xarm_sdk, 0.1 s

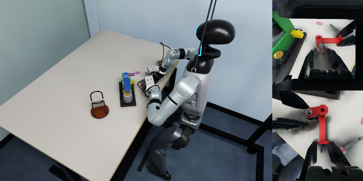R 253 -85 16, 34 37 -87, 74 -68 0, 24. L 265 -11 25, 65 -57 -50, -67 -74 -2, 35. Camera -94 711 843, 35 -59 -73, -86 -52 1
right.set_servo_cartesian([253.1, -85.4, 16.0, 179.8, -30.0, 47.6])
right.set_gripper_position(250)
left.set_servo_cartesian([265.4, -11.4, 25.3, -177.5, -59.8, -44.5])
left.set_gripper_position(368)

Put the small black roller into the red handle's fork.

right.set_servo_cartesian([253.1, -85.3, 16.0, 179.9, -30.0, 47.6])
right.set_gripper_position(0)
left.set_servo_cartesian([258.1, -6.2, 30.9, -177.7, -59.7, -43.8])
left.set_gripper_position(381)
